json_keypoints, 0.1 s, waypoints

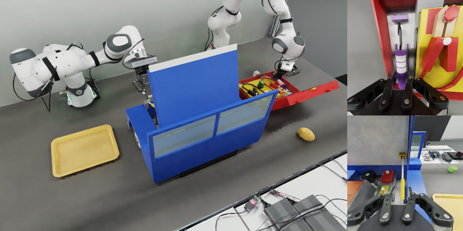R 475 -193 306, 75 1 -66, 1 -100 0, 42. L 385 759 47, -22 9 -97, 0 -100 -9, 30. Camera 1335 -459 1077, -64 29 -71, 41 91 0
{"right": {"points": [384.7, -193.2, 385.3, 474.8, -161.7, 306.2, 475.3, -223.5, 306.4]}, "left": {"points": [411.4, 748.7, 163.1, 385.1, 734.6, 44.3, 385.4, 784.3, 48.8]}}

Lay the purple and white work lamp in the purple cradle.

{"right": {"points": [385.4, -194.7, 385.7, 475.4, -162.3, 307.0, 476.1, -224.5, 306.7]}, "left": {"points": [420.3, 750.9, 150.1, 393.3, 750.6, 32.8, 393.5, 770.8, 34.4]}}
